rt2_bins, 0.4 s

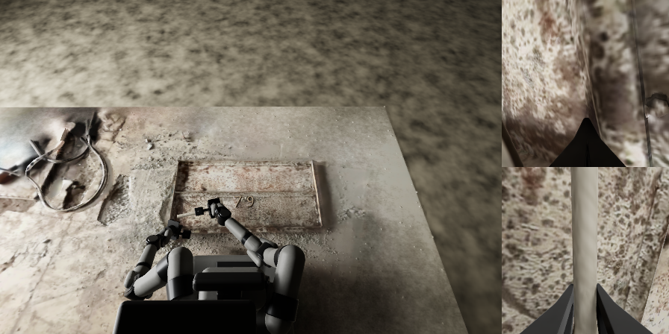R 462 172 73, 27 34 -90, 90 23 36, 18. L 380 349 15, 52 -25 -81, -80 17 -57, 0. Camera -84 -49 1464, 51 0 -86, 2 -100 1

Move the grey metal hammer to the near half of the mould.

0 130 97 132 128 128 128 255 128 128 127 128 128 128 255
